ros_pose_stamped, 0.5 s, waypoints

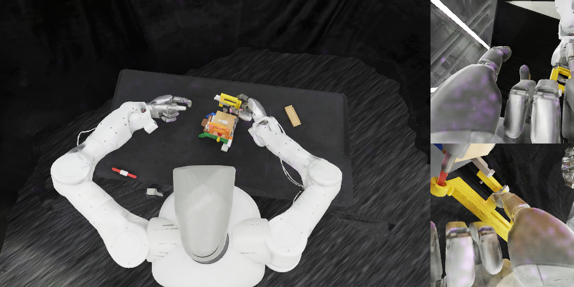R 577 -90 169, 31 86 -41, -94 35 2, 9, tips -39 -87 194, -40 -102 194, -24 -78 98, -3 -82 92, 18 -87 80. L 485 100 333, -30 -92 24, 60 -37 -71, 30, tips -45 74 197, -44 111 197, -25 75 101, -5 78 96, 15 80 86. Camera 42 -27 1288, 30 1 -96, 2 -100 -1
right_pose: {position: {x: 0.5775, y: -0.0900, z: 0.1694}, orientation: {x: -0.473, y: 0.693, z: 0.319, w: 0.441}}
right_gripper: {position: 0.0093}
right_thumb: {thumb_x: -0.0394, thumb_y: -0.0865, thumb_z: 0.1937}
right_index: {index_x: -0.0396, index_y: -0.1022, index_z: 0.1944}
right_middle: {middle_x: -0.0236, middle_y: -0.0780, middle_z: 0.0982}
right_ring: {ring_x: -0.0026, ring_y: -0.0816, ring_z: 0.0919}
right_little: {little_x: 0.0175, little_y: -0.0867, little_z: 0.0802}
left_pose: {position: {x: 0.4851, y: 0.1001, z: 0.3333}, orientation: {x: 0.313, y: 0.532, z: -0.768, w: 0.173}}
left_gripper: {position: 0.0298}
left_thumb: {thumb_x: -0.0453, thumb_y: 0.0736, thumb_z: 0.1971}
left_index: {index_x: -0.0445, index_y: 0.1110, index_z: 0.1969}
left_middle: {middle_x: -0.0254, middle_y: 0.0749, middle_z: 0.1006}
left_ring: {ring_x: -0.0052, ring_y: 0.0776, ring_z: 0.0960}
left_little: {little_x: 0.0152, little_y: 0.0804, little_z: 0.0858}

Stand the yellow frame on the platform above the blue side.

right_pose: {position: {x: 0.5716, y: -0.0887, z: 0.1688}, orientation: {x: -0.474, y: 0.693, z: 0.318, w: 0.440}}
right_gripper: {position: 0.0000}
right_thumb: {thumb_x: -0.0398, thumb_y: -0.0860, thumb_z: 0.1940}
right_index: {index_x: -0.0396, index_y: -0.1021, index_z: 0.1943}
right_ring: {ring_x: -0.0027, ring_y: -0.0817, ring_z: 0.0918}
left_pose: {position: {x: 0.4853, y: 0.1001, z: 0.3333}, orientation: {x: 0.313, y: 0.532, z: -0.768, w: 0.173}}
left_gripper: {position: 0.0325}
left_thumb: {thumb_x: -0.0451, thumb_y: 0.0739, thumb_z: 0.1969}
left_index: {index_x: -0.0443, index_y: 0.1103, index_z: 0.1967}
left_little: {little_x: 0.0152, little_y: 0.0805, little_z: 0.0857}
